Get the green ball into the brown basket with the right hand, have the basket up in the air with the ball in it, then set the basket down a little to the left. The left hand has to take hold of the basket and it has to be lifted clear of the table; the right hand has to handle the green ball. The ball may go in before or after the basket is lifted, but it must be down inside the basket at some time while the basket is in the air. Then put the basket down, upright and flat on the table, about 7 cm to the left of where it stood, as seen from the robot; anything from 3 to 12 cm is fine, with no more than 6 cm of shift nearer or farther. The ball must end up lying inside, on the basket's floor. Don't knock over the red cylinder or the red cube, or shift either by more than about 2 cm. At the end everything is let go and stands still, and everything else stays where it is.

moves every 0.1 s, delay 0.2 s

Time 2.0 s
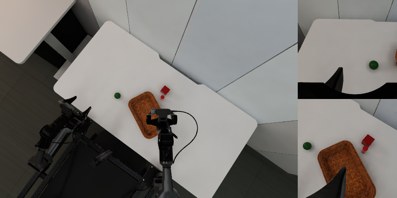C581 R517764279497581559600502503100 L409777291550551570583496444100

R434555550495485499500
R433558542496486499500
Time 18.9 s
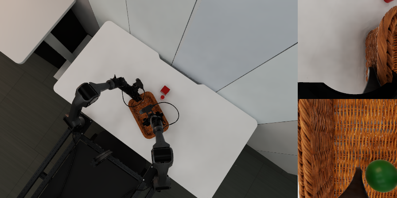C581 R507838275490598515589502546064 L488838307548583471539451422014

R502465487503505502500 L499475500
R502468484503504502500 L499467500
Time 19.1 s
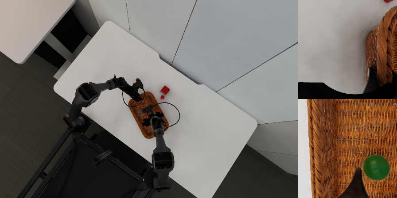C581 R507831274489598518590502544064 L488838307547583472539451422014

R503471481502504502500 L496463501
R503474479502505502500 L493462501
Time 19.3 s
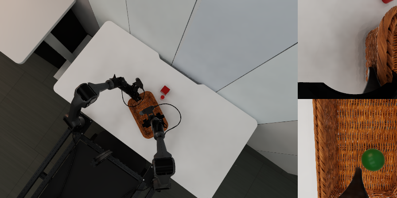C581 R507825272489597520591502542064 L488835308547584473539453420014

R503478476502505502500 L489467504
R503481474502505502500 L487472507
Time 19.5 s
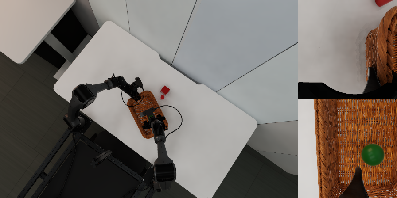C581 R508820270488597523591501541064 L487831308546584473538453420014

R503484472503505502500 L491481505
R503486473503505502500 L496487502
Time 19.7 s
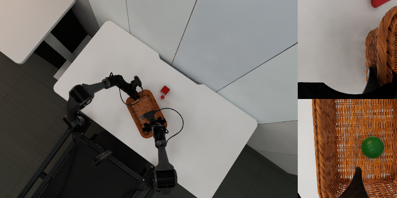C581 R508816266488596525592501539064 L485826309547584473538453420014

R502491482502504502500 L500491498
R502493486503504501500 L501491497
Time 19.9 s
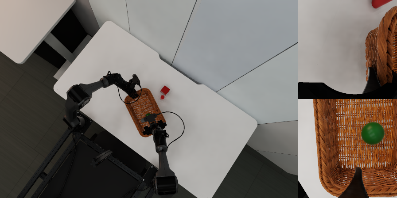C581 R509813261488596526593502537064 L483825311547584473538453420014

R502494487503503501500 L502491497
R502494487503503501500 L502491497
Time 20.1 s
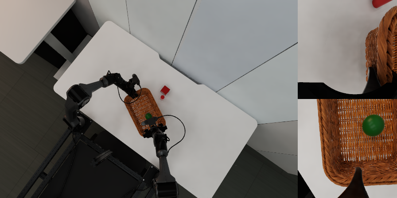C581 R509811258488595528593502536064 L483825311547584473538453420014

R502495490502502501500 L502492498
R502496492502503501500 L502494499
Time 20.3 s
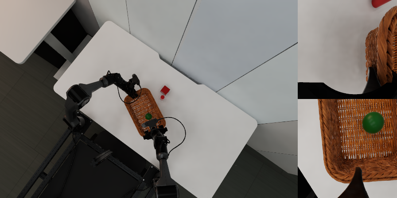C581 R509810255488595529594502534064 L483824311547584472538452421014

R501496493502503501500 L502496501
R501496493502502501500 L501498501
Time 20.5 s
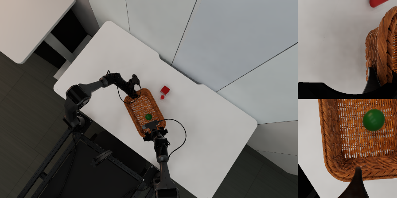C581 R510810253487595530594502534064 L483823310547583471538451422014

R501496493502502501500
R501496493
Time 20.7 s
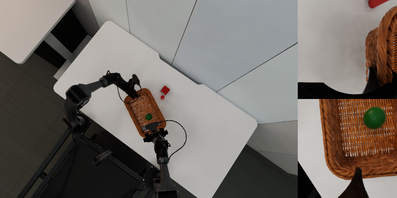C581 R510809252487594531594502533064 L483823310547583471538451422014

R501497495
R501499497
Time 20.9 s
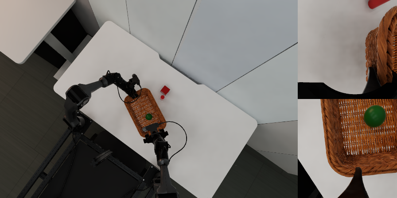C581 R510808251487594532595502532064 L483822310547583471538451422014

hold
hold
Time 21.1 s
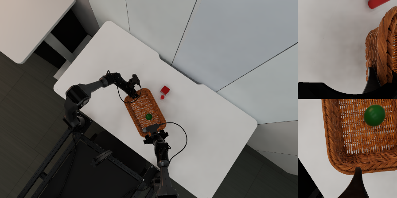C581 R510808250487594532595502532064 L483822310547583471538451422014

hold
hold
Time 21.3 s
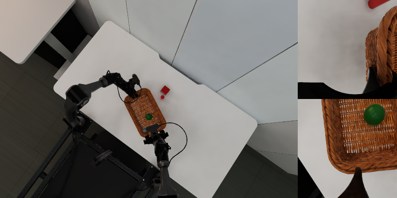C581 R510808250487594532595502532064 L483822310547583471538451422014

L492502506
L484503511
L477510515
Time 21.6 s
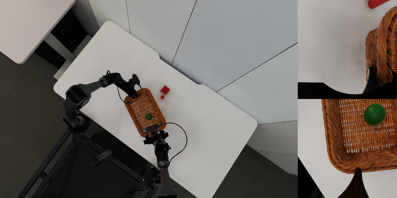C581 R510808250487594532595502532064 L483822310547583471539451422014

L473517514
L478525509
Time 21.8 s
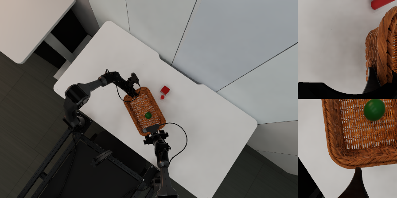C581 R510808250487594532595502532064 L481822313548583472539451422014

L485530503
L491528500
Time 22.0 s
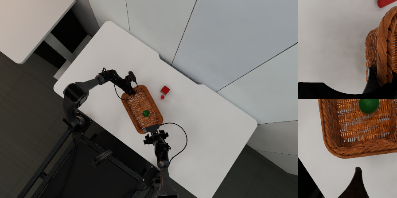C581 R510808250487594533595502532064 L477824316548583473539452422014

L495525498
L497522498
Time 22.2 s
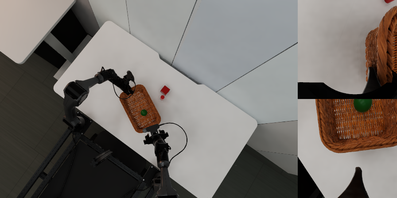C581 R510808250487594533595502531064 L475828317548583472538451421014

L498520498
L497518498
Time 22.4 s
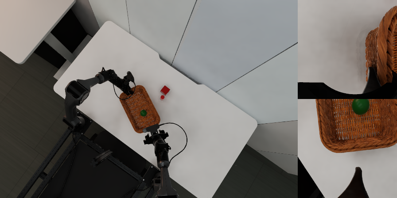C581 R510808250487594533595502531064 L475831317548583472538451421014

L497514497
L497514497
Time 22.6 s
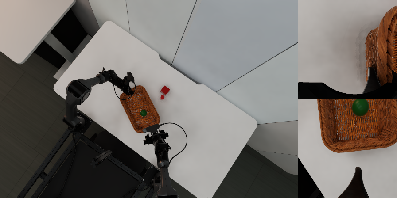C581 R510808250487594533595502531064 L475833317548583472538451421014

L497514497
L497516497
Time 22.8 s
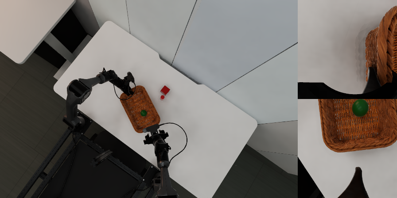C581 R510808250487594533595502531064 L475834317548583472538451421014

L496515497
L496512496
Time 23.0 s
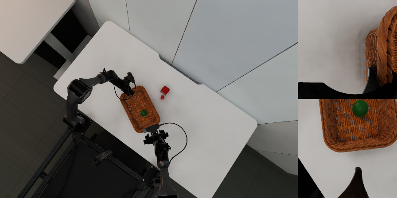C581 R510808250487594533595502531064 L475835317548583472538451421014

L496510496
L496508496
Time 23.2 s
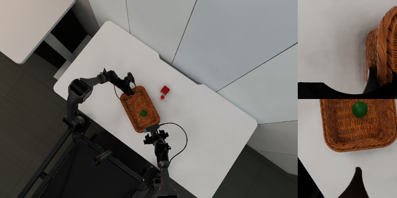C581 R510808250487594533595502531064 L475837317548583472538451421014

L497508496
L496508496
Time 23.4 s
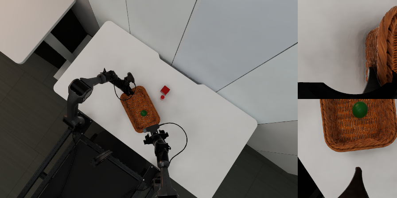C581 R510808250487594533595502531064 L475837317548583472538452421014

L496507496
L497506497
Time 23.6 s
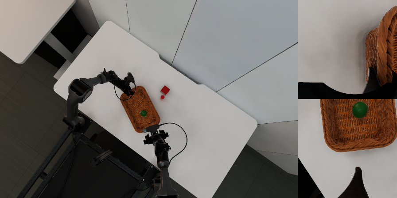C581 R510808250487594533595502531064 L475837317548583472538451421014

L498503498
L499502499
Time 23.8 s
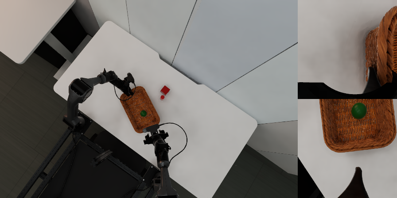C581 R510808250487594533595502531064 L474838317548583471538451422014

L499502499
L499502499
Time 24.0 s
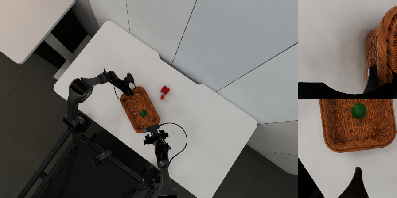C581 R510808250487594533595502531064 L474838317548583471538451422014

L499502499
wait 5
L499501500500500500537
L499501500500500500537
L500500500501500500529
L501498502501500500509
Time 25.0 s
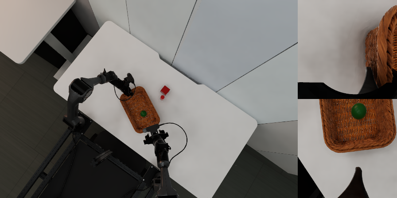C581 R510808250487594533595502531064 L474839316548583471539450422030

L501498503
L501498503
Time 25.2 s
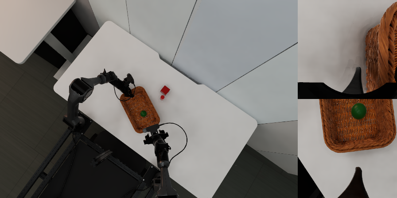C581 R510808250487594533595502531064 L474839316548583470539450422049

L501498503
L496490505
L491482508
L481470510
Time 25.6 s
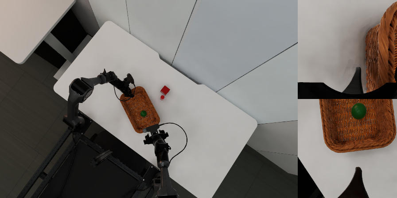C581 R510808250487594533595502531064 L473839316547583471538450422049

L474462509
L467461503
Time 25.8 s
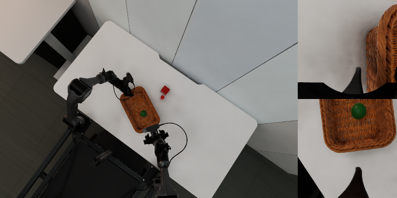C581 R510808250487594533595502531064 L472836318548583472539451422049

L464463497
L466471493
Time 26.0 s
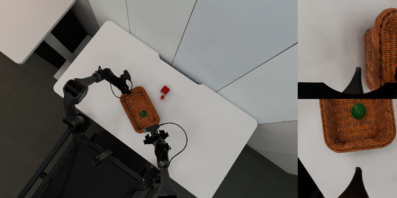C581 R510808250487594533595502531064 L468830320549583473539452421049

L470477491
L481487492
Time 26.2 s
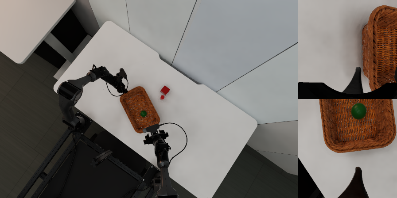C581 R510808250487594533595502531064 L463824321549583473539452422049

L490493493
L496498495
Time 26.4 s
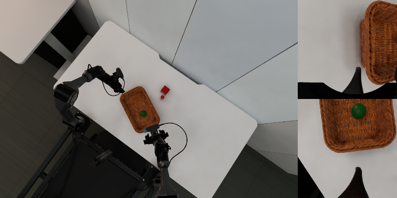C581 R510808250487594533595502531064 L459820320549583473539452422049

L497499496
L498499496
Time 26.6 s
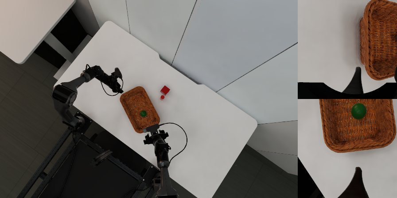C581 R510808250487594533595502531064 L457819320549583473539452422049

L498499495
L498499496
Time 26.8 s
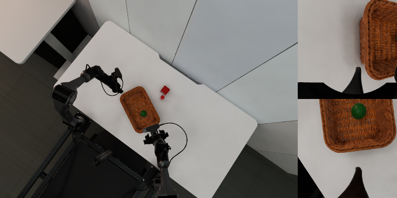C581 R510808250487594533595502531064 L457819320549583472538451422049

L499500498
hold
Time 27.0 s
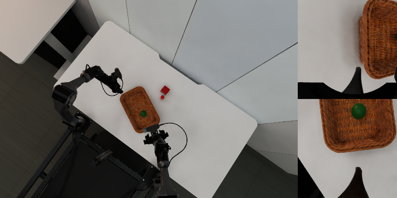C581 R510808250487594533595502531064 L457819319548583472538451422049

hold
hold
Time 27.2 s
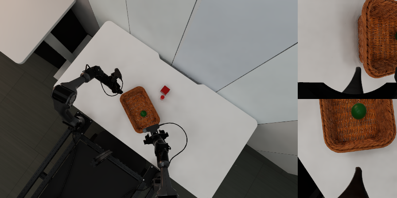C581 R510808250487594533595502531064 L457819319548583471538451422049

hold
hold
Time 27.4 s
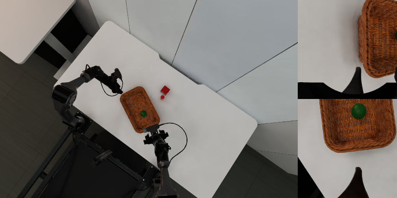C581 R510808250487594533595502531064 L457819319548583471538451422049

hold
hold
